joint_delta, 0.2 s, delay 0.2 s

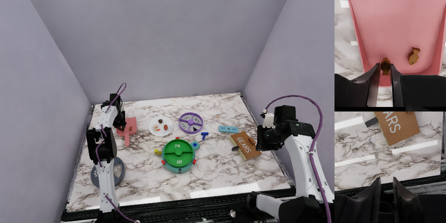R joints -20 67 70 -68 -4 -9, 220 -372 204, 41 -8 -91, -17 -98 0, 20. L joints 1 141 125 -56 0 -1, 521 322 37, 31 3 -95, 4 -100 -1, 15. Camera -100 73 882, 65 -4 -76, -9 -100 -2

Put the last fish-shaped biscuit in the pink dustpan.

R500500500500500500501 L500502485532513506485
